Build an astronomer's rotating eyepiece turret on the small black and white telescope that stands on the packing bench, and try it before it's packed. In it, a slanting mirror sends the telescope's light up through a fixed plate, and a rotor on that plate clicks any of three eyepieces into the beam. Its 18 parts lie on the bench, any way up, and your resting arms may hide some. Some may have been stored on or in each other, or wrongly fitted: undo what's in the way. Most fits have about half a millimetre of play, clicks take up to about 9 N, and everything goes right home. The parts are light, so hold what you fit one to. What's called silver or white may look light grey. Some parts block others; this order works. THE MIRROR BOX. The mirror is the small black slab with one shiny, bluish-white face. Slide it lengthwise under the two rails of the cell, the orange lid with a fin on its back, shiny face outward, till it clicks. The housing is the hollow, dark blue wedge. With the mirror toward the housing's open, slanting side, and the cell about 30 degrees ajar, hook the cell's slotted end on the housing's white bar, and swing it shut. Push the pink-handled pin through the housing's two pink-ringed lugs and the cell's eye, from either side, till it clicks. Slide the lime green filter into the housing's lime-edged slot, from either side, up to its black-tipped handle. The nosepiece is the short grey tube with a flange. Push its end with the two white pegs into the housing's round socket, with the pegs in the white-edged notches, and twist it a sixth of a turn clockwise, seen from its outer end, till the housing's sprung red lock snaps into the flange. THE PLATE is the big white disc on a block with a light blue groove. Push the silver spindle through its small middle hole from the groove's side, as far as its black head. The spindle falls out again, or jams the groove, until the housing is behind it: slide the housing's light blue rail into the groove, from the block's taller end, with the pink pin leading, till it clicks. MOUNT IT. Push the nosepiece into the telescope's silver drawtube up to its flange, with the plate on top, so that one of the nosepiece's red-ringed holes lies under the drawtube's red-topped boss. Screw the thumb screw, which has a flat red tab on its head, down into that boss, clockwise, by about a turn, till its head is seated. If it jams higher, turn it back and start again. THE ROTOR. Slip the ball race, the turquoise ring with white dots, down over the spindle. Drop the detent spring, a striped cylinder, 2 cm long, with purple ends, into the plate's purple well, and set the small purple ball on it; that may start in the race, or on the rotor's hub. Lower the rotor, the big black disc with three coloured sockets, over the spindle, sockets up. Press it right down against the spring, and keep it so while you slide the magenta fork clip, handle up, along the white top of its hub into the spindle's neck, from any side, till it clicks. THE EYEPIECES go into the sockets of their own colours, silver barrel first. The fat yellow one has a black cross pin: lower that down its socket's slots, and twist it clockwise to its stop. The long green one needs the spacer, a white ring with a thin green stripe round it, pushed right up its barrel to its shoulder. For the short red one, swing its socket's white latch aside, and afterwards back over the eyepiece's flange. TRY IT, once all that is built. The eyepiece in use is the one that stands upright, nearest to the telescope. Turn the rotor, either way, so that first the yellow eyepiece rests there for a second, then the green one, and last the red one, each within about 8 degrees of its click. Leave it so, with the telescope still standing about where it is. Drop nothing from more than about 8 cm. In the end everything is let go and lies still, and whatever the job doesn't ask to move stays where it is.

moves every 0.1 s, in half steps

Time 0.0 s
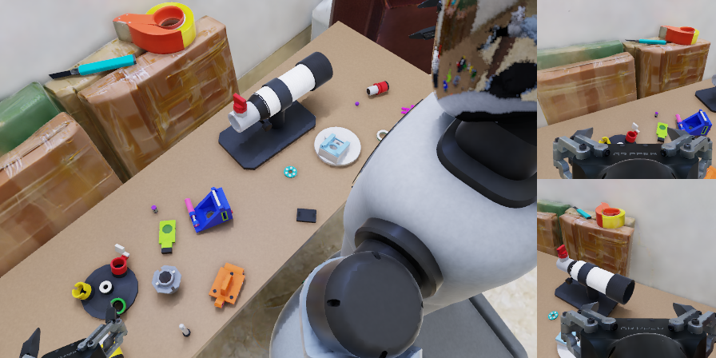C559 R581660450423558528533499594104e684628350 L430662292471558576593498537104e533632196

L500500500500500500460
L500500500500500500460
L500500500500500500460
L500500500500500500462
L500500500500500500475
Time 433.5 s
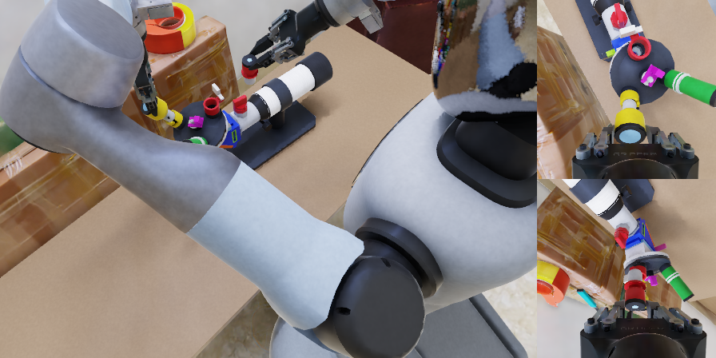C559 R493650408426567501507509401030e632565422 L442673400501600498530498404045e458568317

L507510502
L506508500
L506508500
L507508502
L508510501
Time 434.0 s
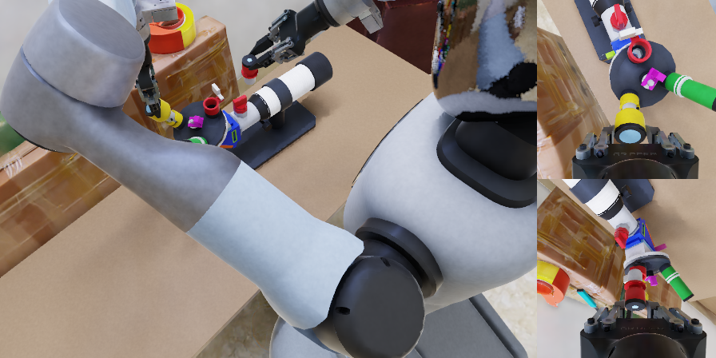C559 R493650408426567501507509401030e632565422 L444675401502600498530498404045e458569318

L507508502
L506508500
L507508502
L507510502
L506508500e492512497
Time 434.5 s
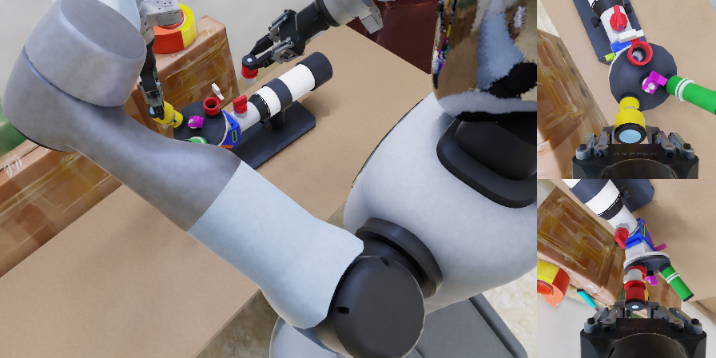C559 R493650408426567501507509401030e632565422 L445677401501600498529498404045e458569319

L506508500e492512497
L506508500
L504508502
L506508500
L508510501
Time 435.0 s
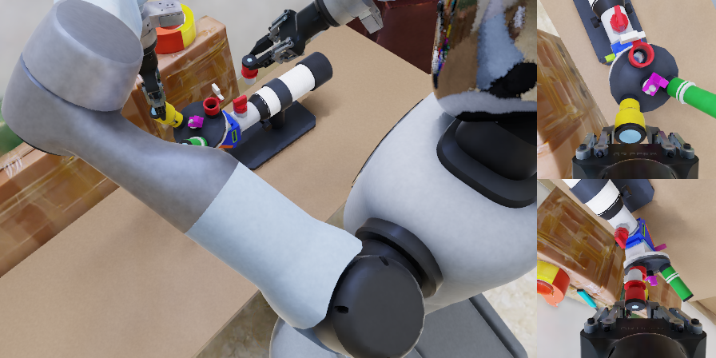C559 R493650408426567501507509401030e632565422 L446678401501600498530498405045e457571318

L511514501499502496490
L500500500500500500490
L500500500
hold
hold
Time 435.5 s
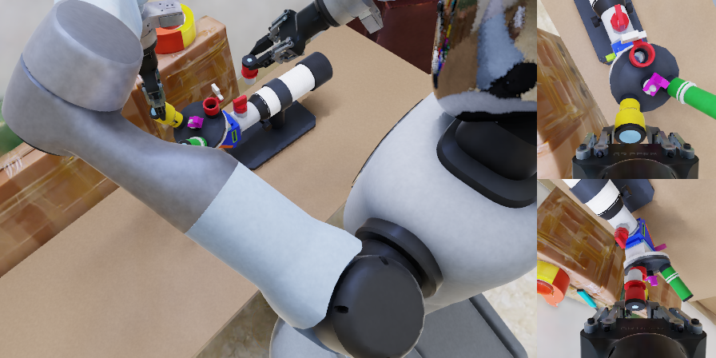C559 R493650408426567501507509401030e632565422 L445678401501600498530498405045e457571318

hold
L503502500508514501490
L503502500515528502490
L504502496518532503490
L504500496520530504490
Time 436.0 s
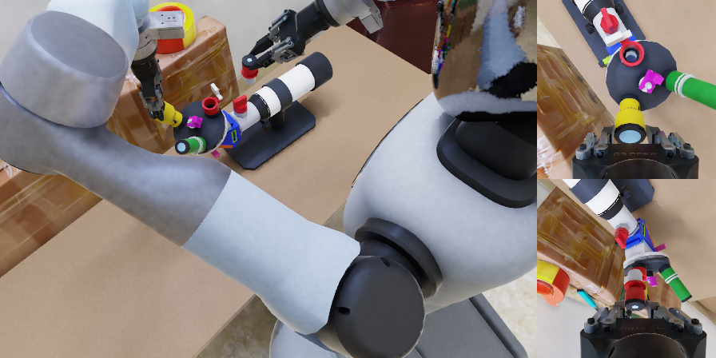C559 R493650408426567501507509401030e632565422 L445678402499600508515508401045e455569313

L504500496521530503490
L504500496521530503490
L504502496520530504490
L504502496520530504490
L504502496521530503490
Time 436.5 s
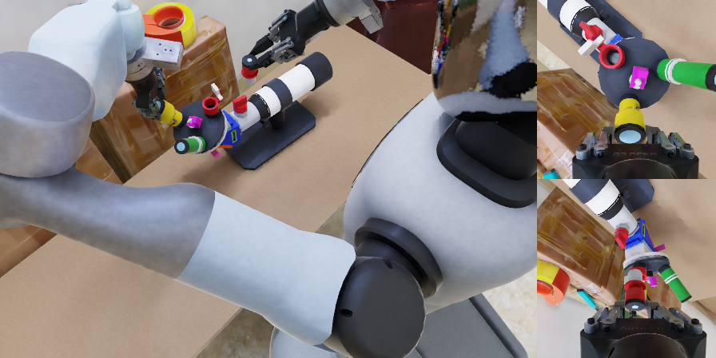C559 R493650408426567501507509401030e632565422 L445678402500596529484528405045e451569298

L504502496521530503490
L506502495520530504490
L506500495520530504490
L504502496521530503490
L504502496521530503490
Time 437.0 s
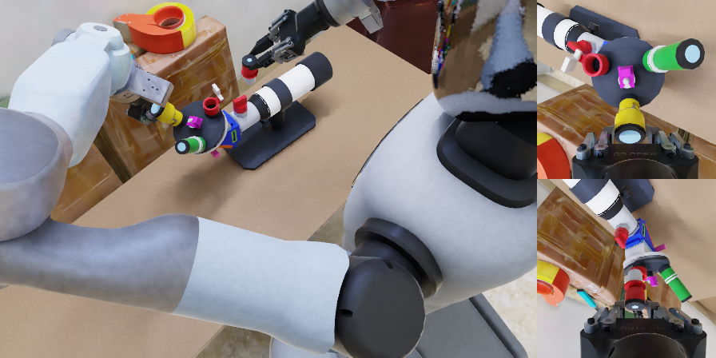C559 R493650408426567501507509401030e632565422 L445678402506589546457544421045e447572287

L504504496515522502490
L504502496511514501490
L503502497508512501490
L503502497508512501490
L503502497510514502490
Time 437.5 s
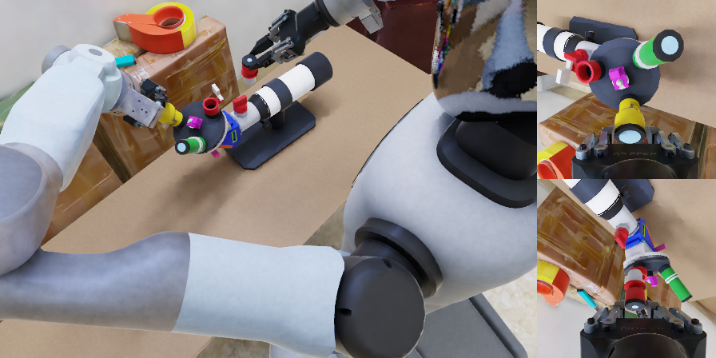C559 R493650408426567501507509401030e632565422 L445678402511584553446550432045e445576281

L503502497510514502490
L503502497508512501490
L500500500500500500490
L500500500500500500490
hold
